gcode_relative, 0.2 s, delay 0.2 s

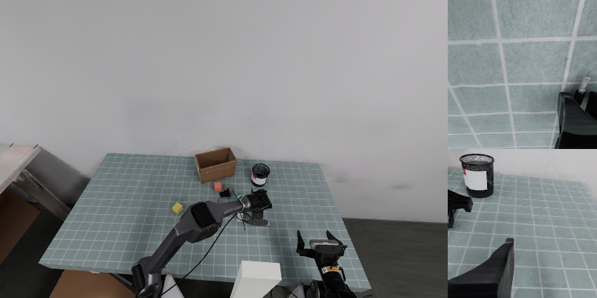R 178 -289 143, 95 0 -32, 4 -99 10, 100. L 337 -86 15, 34 -1 -94, 1 100 -1, 16. Camera -129 48 896, 69 3 -72, 6 -100 3

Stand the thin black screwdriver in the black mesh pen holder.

T2 G91 G1 X0.9 Y1.0 Z25.1 A-1.4 B-0.1 C2.6 S0.0
